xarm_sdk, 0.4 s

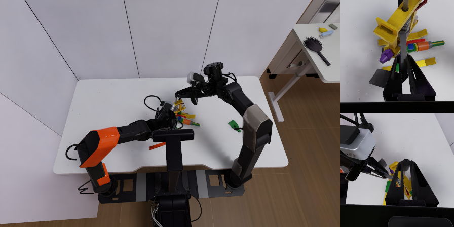R 317 -42 268, 14 90 -42, 99 -16 -1, 12. L 269 -8 155, 69 -37 -62, -47 -88 0, 10. Camera -144 24 921, 49 -3 -87, -5 -100 1
right.set_servo_cartesian([317.1, -42.4, 268.1, -178.4, -65.5, 79.1])
right.set_gripper_position(112)
left.set_servo_cartesian([269.3, -8.1, 155.4, 179.8, -51.3, -28.1])
left.set_gripper_position(90)

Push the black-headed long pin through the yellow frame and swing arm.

right.set_servo_cartesian([317.1, -42.7, 260.2, -179.3, -65.2, 80.1])
right.set_gripper_position(0)
left.set_servo_cartesian([269.4, -8.1, 155.6, 179.8, -51.3, -28.1])
left.set_gripper_position(0)
